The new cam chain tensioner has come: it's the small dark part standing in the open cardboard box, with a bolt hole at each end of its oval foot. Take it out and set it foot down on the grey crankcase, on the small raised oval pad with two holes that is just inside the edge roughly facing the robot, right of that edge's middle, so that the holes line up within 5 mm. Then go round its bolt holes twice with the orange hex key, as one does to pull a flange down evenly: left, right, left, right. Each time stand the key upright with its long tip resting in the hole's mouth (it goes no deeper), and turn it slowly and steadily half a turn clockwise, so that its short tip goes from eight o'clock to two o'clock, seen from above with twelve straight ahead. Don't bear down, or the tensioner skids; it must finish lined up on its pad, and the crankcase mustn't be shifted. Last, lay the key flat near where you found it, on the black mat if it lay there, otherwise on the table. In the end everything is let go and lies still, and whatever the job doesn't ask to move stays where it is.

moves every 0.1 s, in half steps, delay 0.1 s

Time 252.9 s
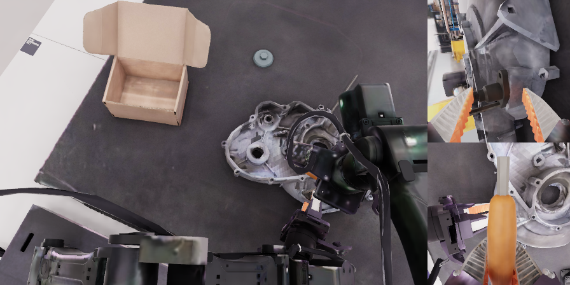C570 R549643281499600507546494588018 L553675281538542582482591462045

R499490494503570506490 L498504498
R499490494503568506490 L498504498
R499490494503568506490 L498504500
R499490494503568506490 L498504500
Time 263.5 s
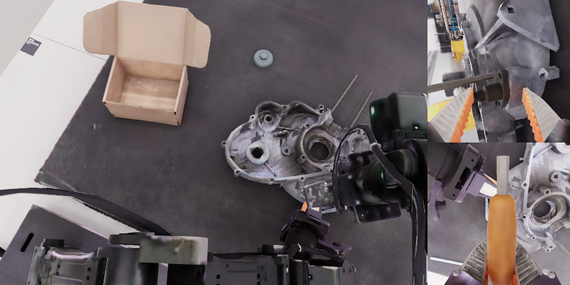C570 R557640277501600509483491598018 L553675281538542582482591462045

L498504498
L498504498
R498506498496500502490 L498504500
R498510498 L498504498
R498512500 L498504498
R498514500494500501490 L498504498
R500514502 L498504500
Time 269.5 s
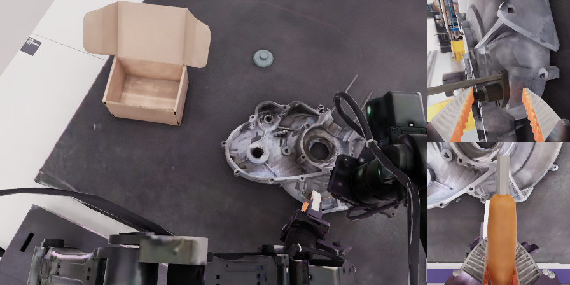C570 R557642277500600506590502457018 L553675281538542582482591462045

R500502500500568502490
R500504500500568502490 L498504500
R502502500500568502490
R502502502500568502490 L498504498
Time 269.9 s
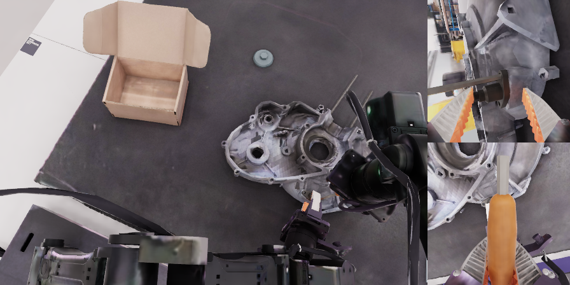C570 R556642277500600506574504433018 L553675281538542582482591462045

R502502502500568502490 L498504498
R502502502500568502490 L498504498
R502502502500568504490 L498504500
R502502502500568504490 L498504500
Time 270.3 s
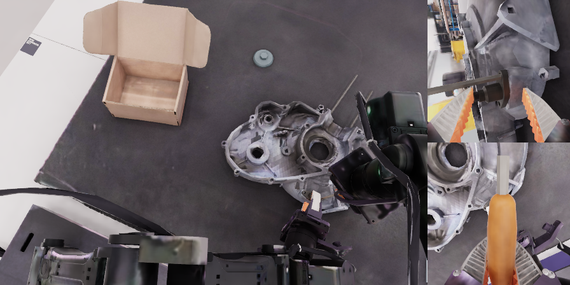C570 R556642277500600506551505414018 L553675281538542582482591462045

R502502502500568502490 L498504500
R500502502500568502490 L498504498
R502502502500568502490 L498504498
R502502502500552502490 L498504498
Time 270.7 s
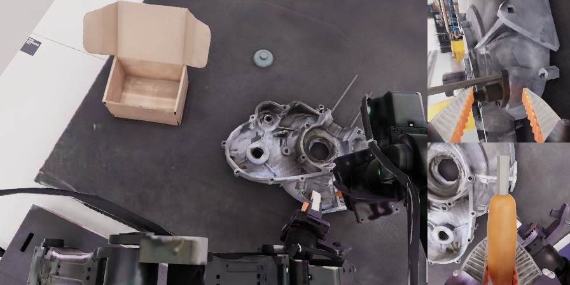C570 R556642277500600506524506403018 L553675281538542582482591462045

R502502502500534500490
R502490496506520499490
R503476490510514499490 L498504498
R503476490510510499490 L498504498
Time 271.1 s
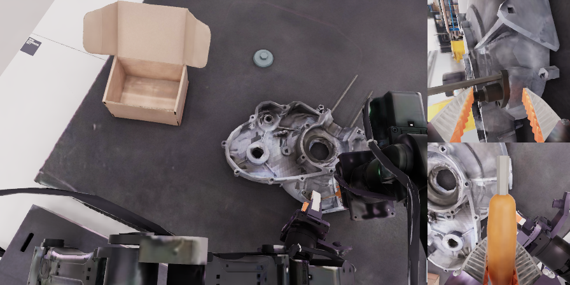C570 R556642277500600506509506401018 L553675281538542582482591462045

R503478490510508499490 L498504500
R503484492508508497490 L498504500
R505490491506508497490
R505492491504506498490 L498504498
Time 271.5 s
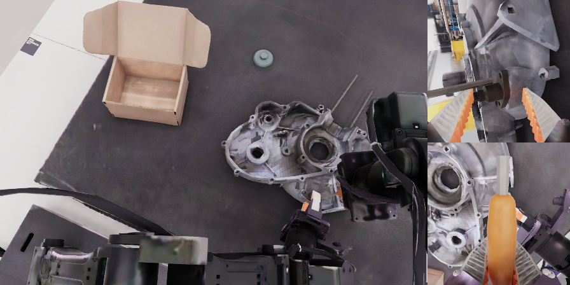C570 R556640276499600508508508401018 L553675281538542582482591462045

R505492491504506498490 L498504498
R505494493504506496490 L498504498
R504496496 L498504498
R504500500
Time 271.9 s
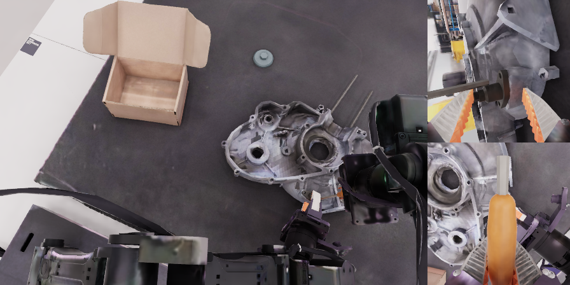C570 R556639275499600510506510401018 L553675281538542582482591462045

R504502502 L498504500
R504502502 L498504500
R504502504 L498504498
R502500504 L498504498
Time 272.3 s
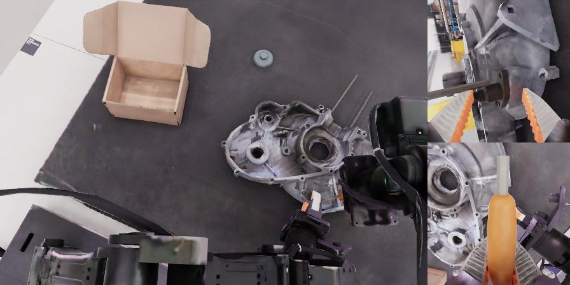C570 R556639275499600509504509401018 L553675281538542582482591462045

R503500506 L498504498
R502500504
R500500504 L498504500
R498500504 L498504498
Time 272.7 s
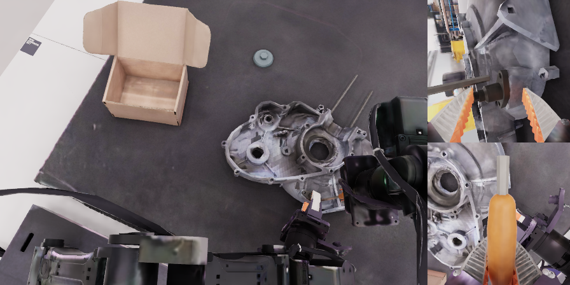C570 R556639275500600509504509401018 L553675281538542582482591462045

L498504500
L498504498
hold
L498504498
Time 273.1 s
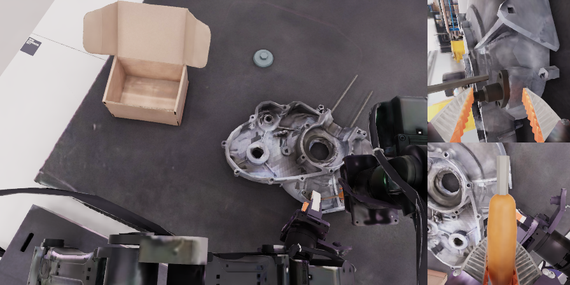C570 R556639275501600510505510401018 L553675281538542582482591462045

L498504500
L498504500
R511498511502486498490 L498504498
R522494524504472496490 L500504498
R522494522503426492490 L498504498
R518494522503386486490 L498504500
R516498519500356482490 L498504498
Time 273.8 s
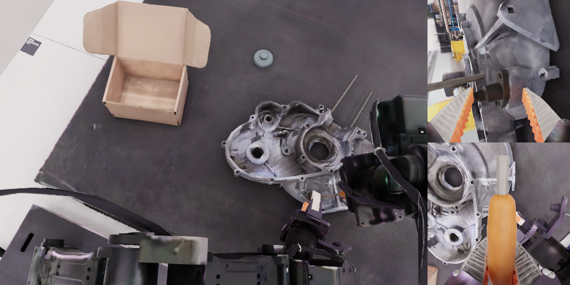C570 R557639276501599511523511403018 L553675281538542582482591462045

R512500517500340480490
R512500517500334480490 L498504498
R512500517498330480490
R495496535502362482490
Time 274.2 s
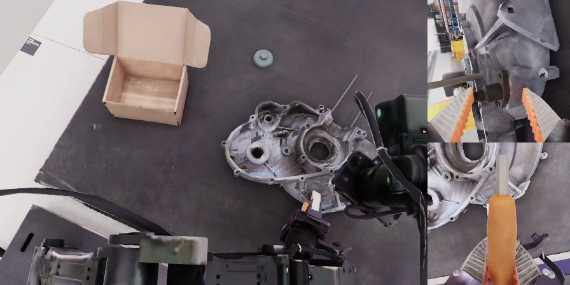C570 R557639276500599511582506444018 L553675281538542582482591462045

R481494550505396487490 L498504500
R481496548503434492490 L498504500
R485500536501412490490 L498504500
R494502521500384484490 L498504498
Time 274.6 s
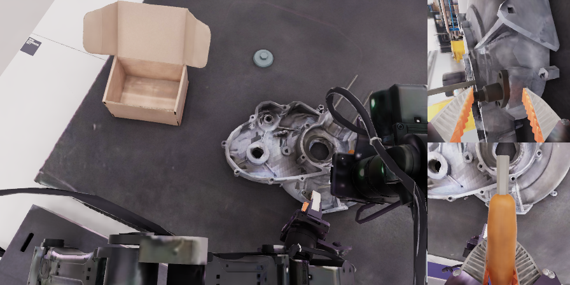C570 R555637280500599514600501490018 L553675281538542582482591462045

R500502516500356480490 L498504498
R502502516500340478490 L498504498
R485500514500370484490
R471500513501406490490 L498504498
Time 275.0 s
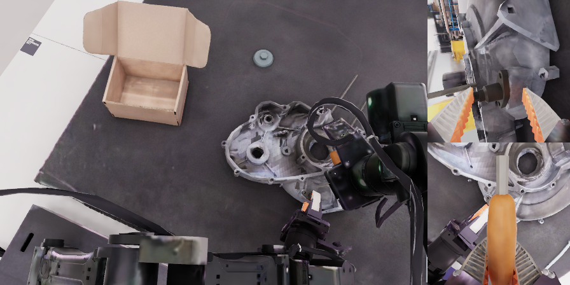C570 R555638281500599513587493550018 L553675281538542582482591462045

R463500512499438494490 L498504500
R465500512500458498490 L498504500
R477500510500472500490 L498504500
R489500511501436494490 L498504498
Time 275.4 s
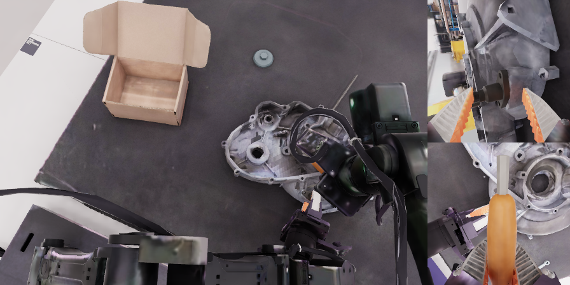C570 R550638281500599513566490574018 L553675281538542582482591462045

R493500511501396488490 L498504498
R495500511500360482490 L498504498
R495500511500342480490 L498504500
R495504509499378486490 L498504498
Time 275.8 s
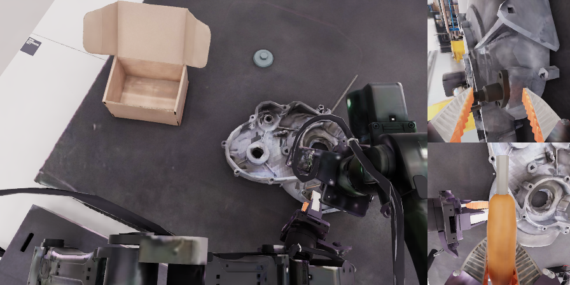C570 R549638281500599513527488595018 L553675281538542582482591462045

R494510505497420492490 L498504498
R494516503494456497490 L498504498
R496518502494474499490 L498504500
R496522498492484501490
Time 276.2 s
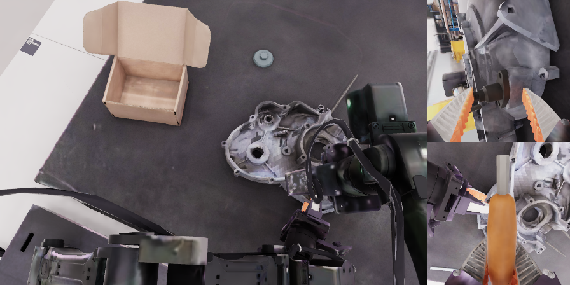C570 R549638281500599513490487599018 L553675281538542582482591462045

R496526498490490501490
R496524498490492503490 L498504498
R494520501492494503490 L498504498
R494520501492494503490 L498504498
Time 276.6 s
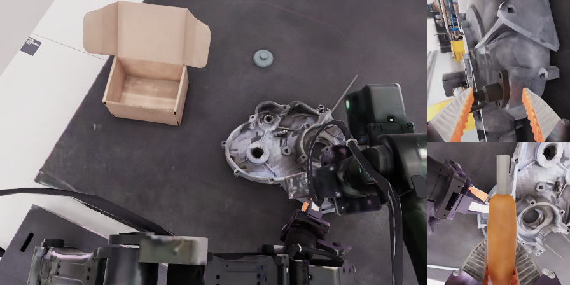C570 R549638280500599512485488598018 L553675281538542582482591462045

R494520503492494503490
R494520503492494503490 L498504500
R494520503492494503490 L498504500
R496518502494496503490
R496510502 L498504498
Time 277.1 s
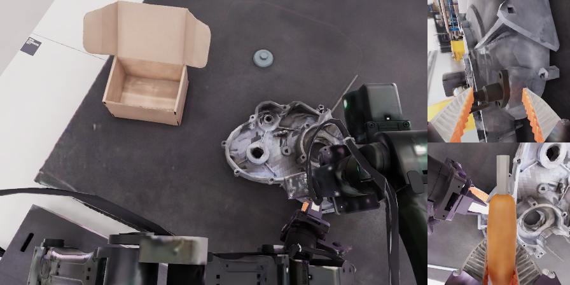C570 R549640281500599510484490598018 L553675281538542582482591462045

R498504500 L498504498
L498504498
L498504498
L498504498
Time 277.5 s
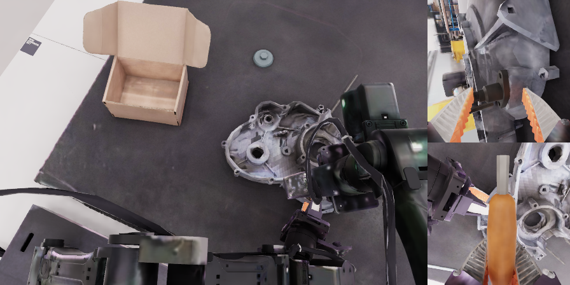C570 R549641281500600510483491598018 L553675281538542582482591462045

R498504500 L498504500
R498508500496500502490 L498504500
R498510500
R498512500
R500506500498502500490 L498504498
R500506500
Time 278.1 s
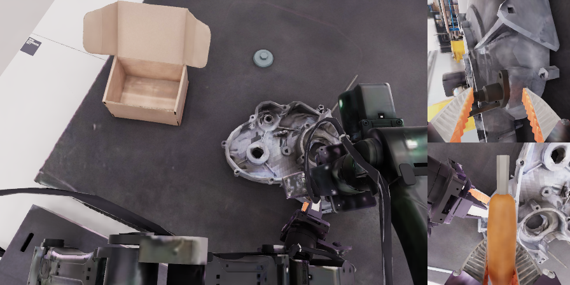C570 R549642281500600508483492598018 L553675281538542582482591462045

L498504500
L498504500
R500498500
L498504498
L498504498
R500496500 L498504498
R500496500 L498504498
R500496500
R500496500
R500496500 L498504500
R500494498 L498504500
R500496500 L498504500
R500496500 L498504498
R500496500 L498504498
R500496500 L498504498
L498504500
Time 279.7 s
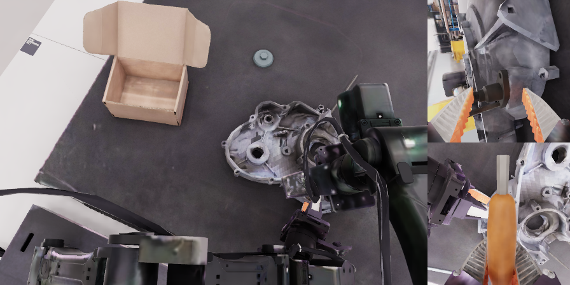C570 R549643281500600508483492598018 L553675281538542582482591462045

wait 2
L498504498
L498504498
R500500500500516502490 L498504498
R500502500498532502490 L498504500
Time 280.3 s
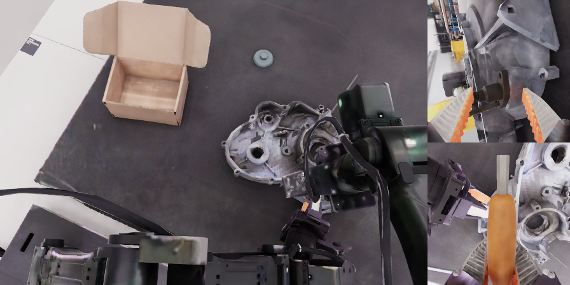C570 R549642281500600508484492598018 L553675281538542582482591462045

R500502500498546504490 L498504498
R500502500498554504490 L498504500
R500500498500558504490 L498504498
R502500498500560504490 L498504500
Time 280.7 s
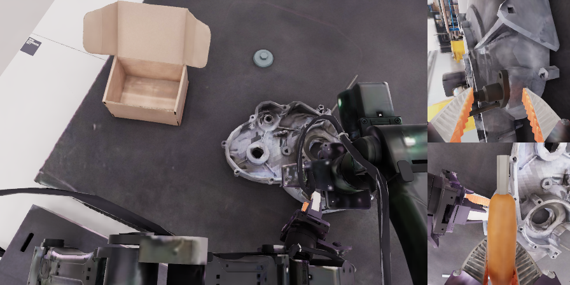C570 R549643281500600507501493600018 L553675281538542582482591462045

R502500498500562504490 L498504498
R502500498500562504490 L498504498
R502500498500562504490 L498504498
R502500498500562504490 L498504500
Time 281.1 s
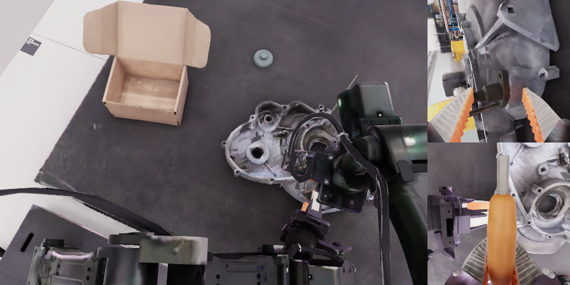C570 R549643281500600507529493595018 L553675281538542582482591462045

R502500498500562504490
R502500498500562504490
R502500498500562504490 L498504498
R502500498500562504490 L498504498
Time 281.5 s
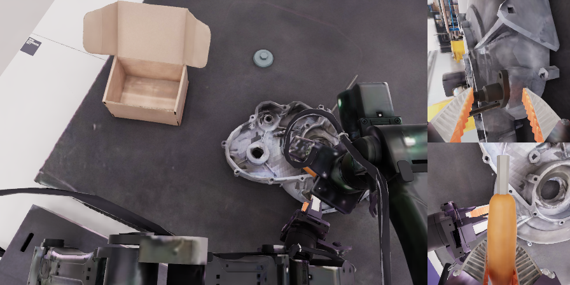C570 R549643281500600507559494581018 L553675281538542582482591462045

R502500498500562504490 L498504498
R502500498500562504490 L498504498
R502500498500562504490 L498504498
R502500498500562504490
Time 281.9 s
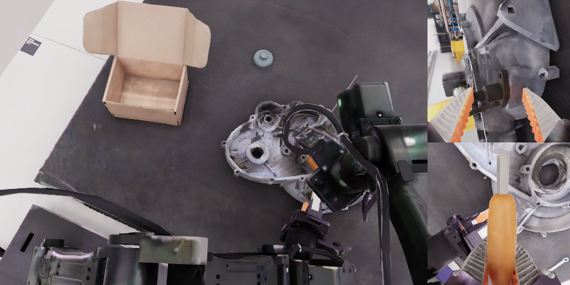C570 R549643281500600507580496560018 L553675281538542582482591462045

R502500498500562504490
R502500498500562504490 L498504500
R502500498500562504490 L498504500
R502500498500562504490 L498504500
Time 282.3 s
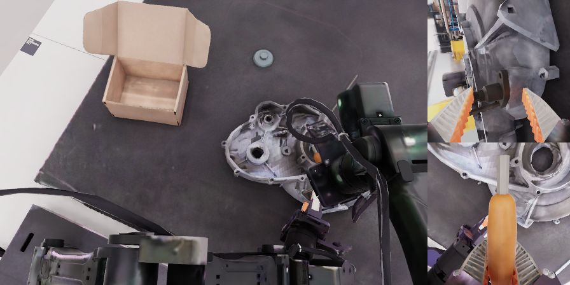C570 R549643281500600507594498534018 L553675281538542582482591462045

R502500498500562504490 L498504498
R502500498500562504490 L498504498
R502500498500562504490 L498504498
R502500498500562504490
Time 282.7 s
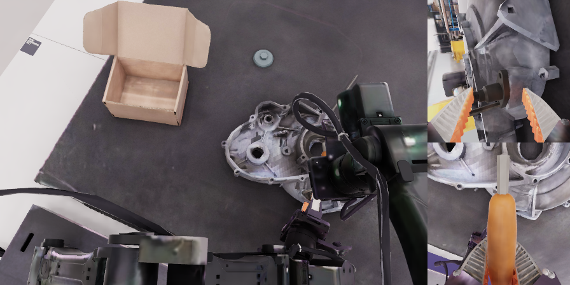C570 R549643281500600507600500505018 L553675281538542582482591462045

R502500498500562504490 L498504500
R502500498500562504490
R502500498500562504490 L498504500
R502500498500562504490 L498504498
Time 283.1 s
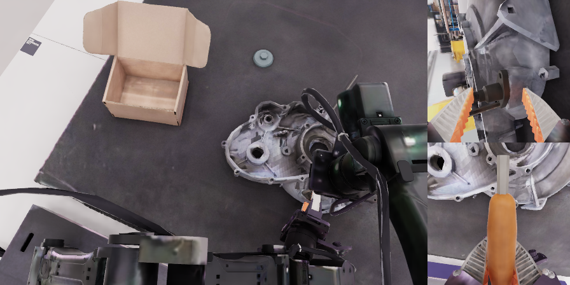C570 R549643281500600507597502476018 L553675281538542582482591462045

R502500498500562504490
R502500498500564504490 L498504498
R502500498500562504490 L498504500
R502500498500562504490
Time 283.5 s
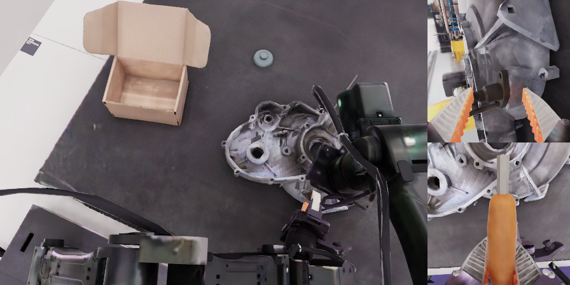C570 R549643280500600507586504448018 L553675281538542582482591462045

R502500498500562504490 L498504500
R502500500500562504490 L498504498
R502500500500562504490 L498504498
R502500500500562504490
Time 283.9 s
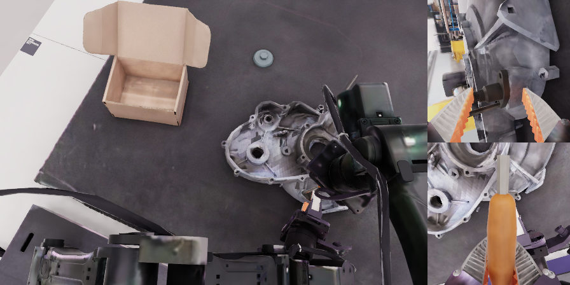C570 R549643280500600507567505426018 L553675281538542582482591462045

R502500500500562504490 L498504500
R502500500500562504490 L498504500
R502500500500562504490
R502500500500562504490 L498504498
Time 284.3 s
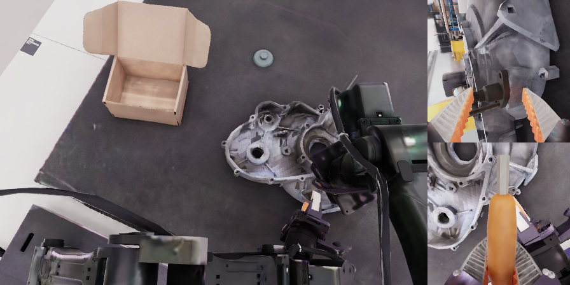C570 R549643280500600507542506410018 L553675281538542582482591462045

R502500500500562504490
R502500500500562504490 L498504500
R502500500500546502490 L498504500
R504500500500530502490
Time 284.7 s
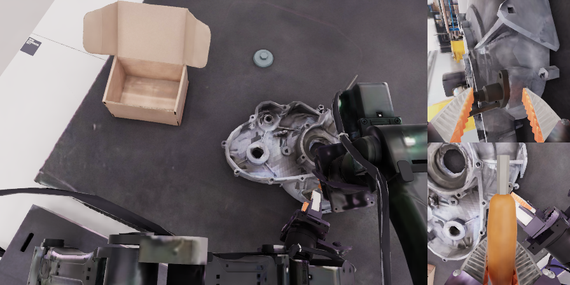C570 R549643280499600507518507402018 L553675281538542582482591462045

R503486494504516500490 L498504498
R505474489510508499490 L498504498
R505474489510504499490 L498504498
R505474489508502499490 L498504498
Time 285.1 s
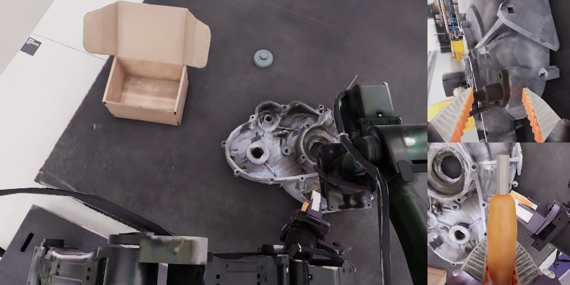C570 R548642280499600507505507400018 L553675281538542582482591462045

R505480489508500499490
R505484491
R507486491 L498504500
R507486491 L498504500
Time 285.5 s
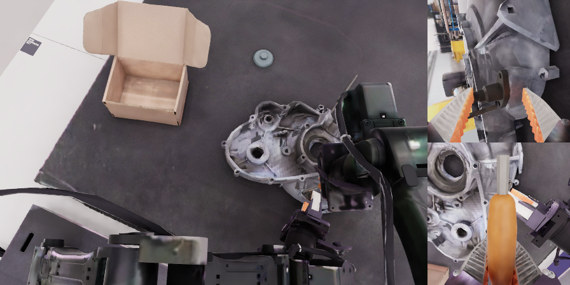C570 R548641280498600508505509400018 L553675281538542582482591462045

R507488491 L498504500
R505496493 L498504498
R504504496 L498504498
R502508500
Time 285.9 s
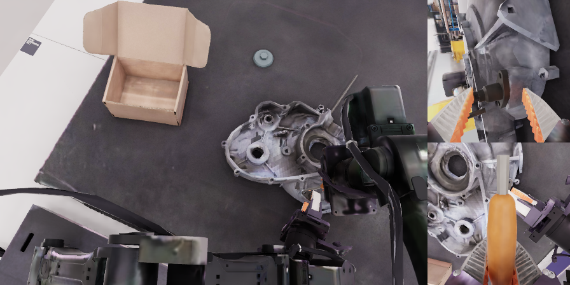C570 R548638279498599511505511401018 L553675281538542582482591462045

R502506502
R502502504 L498504500
R502502504 L498504500
R502502504 L498504500
hold
L498504498
L498504498
L498504498
L498504500
L498504500
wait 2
R501494514504486496490 L498504498
R501486528507472493490 L498504498
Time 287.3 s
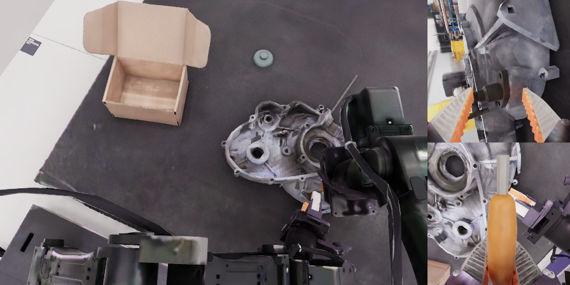C570 R548639278499599511506511401018 L553675281538542582482591462045

R501486526507428489490 L498504498
R500488524507388485490 L498504498
R502492516504358480490
R499492514504344478490
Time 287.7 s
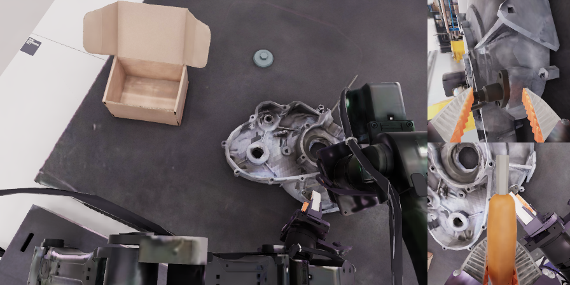C570 R549638280499599513539512409018 L553675281538542582482591462045

R499492512504336478490 L498504500
R499492512504332476490 L498504500
R527496513502364480490
R550498513502398484490 L498504500
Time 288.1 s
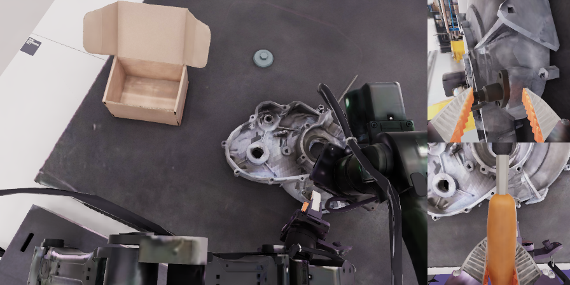C570 R549638281499599513592506461018 L553675281538542582482591462045

R554498513501436490490 L498504500
R537498510501414488490 L498504498
R511498509500382484490 L498504498
R499496510500354482490 L498504498
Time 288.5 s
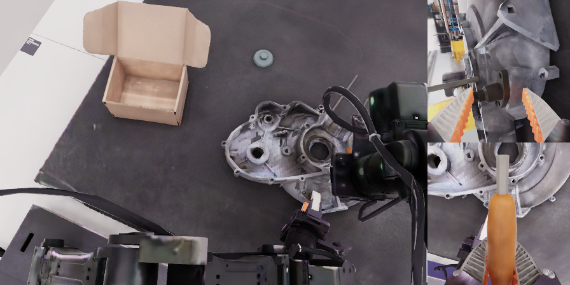C570 R556638281501599513600500495018 L553675281538542582482591462045

R499496510500342480490
R508498495498374484490 L498504500
R512500483497410490490
R518502474497444494490 L498504498
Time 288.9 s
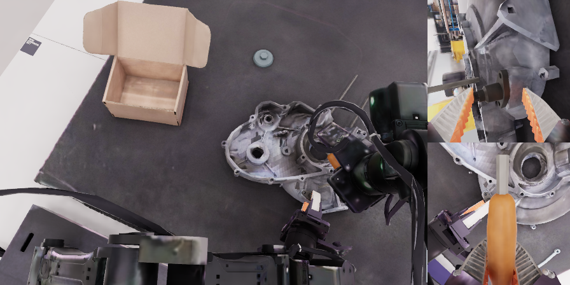C570 R556639281501599512577492563018 L553675281538542582482591462045

R517500470498462498490 L498504498
R512490475502474500490
R507482487506438495490 L498504500
R501484492505398491490 L498504500
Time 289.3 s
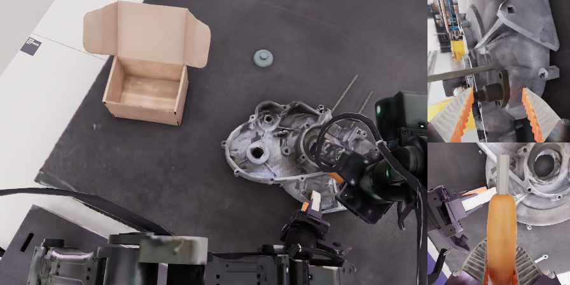C570 R559641277501600508564493577018 L553675281538542582482591462045

R500486496503364488490 L498504500
R500488496501346486490 L498504498
R494490499501384490490 L498504498
R490492499502426496490
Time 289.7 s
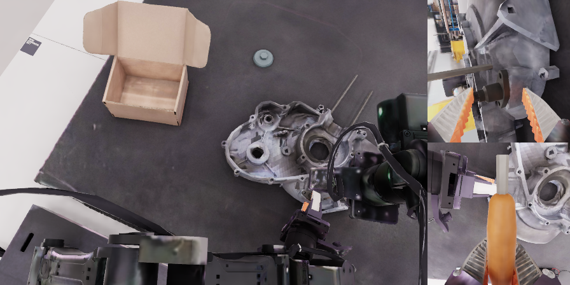C570 R559641277501600509507491599018 L553675281538542582482591462045

R484496500502462500490 L498504500
R486496499502480502490 L498504500
R482498502500490504490
R478500502498494504490 L498504498
